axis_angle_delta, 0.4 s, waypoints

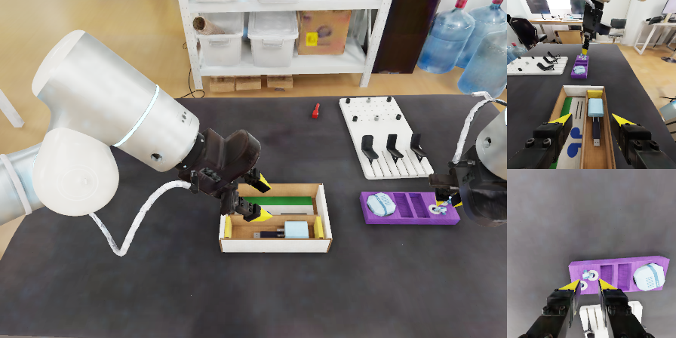R 558 -347 65, 26 -4 -96, 10 100 -1, 27. L 521 20 115, -2 -67 -74, -100 2 1, 58. Camera 173 35 595, 67 0 -75, -1 -100 -1

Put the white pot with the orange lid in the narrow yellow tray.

right position: 1.7 5.1 -0.2; rotation: 0.11 0.96 0.27 16.3; gripper: 1.8
left position: 3.7 11.7 0.1; rotation: 1.00 -0.06 0.06 12.7; gripper: 5.8
